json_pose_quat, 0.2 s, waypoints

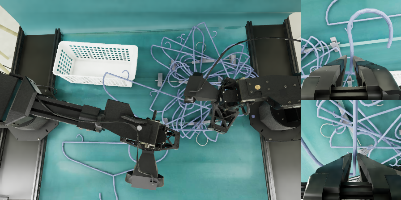R -19 -194 186, 0 0 -100, 94 -35 0, 3. L -103 12 192, 1 1 -100, 12 99 1, 4. Camera -144 5 799, 26 1 -97, 0 -100 -1
{"right": {"position": [-0.019, -0.194, 0.186], "rotation": [0.001, 0.822, 0.570, 0.000], "gripper": 0.003}, "left": {"position": [-0.103, 0.012, 0.192], "rotation": [0.004, 0.062, 0.998, 0.007], "gripper": 0.004}}

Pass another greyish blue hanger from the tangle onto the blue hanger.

{"right": {"rotation": [-0.002, 0.822, 0.570, -0.003], "gripper": 0.017}, "left": {"rotation": [0.004, 0.057, 0.998, 0.007], "gripper": 0.000}}
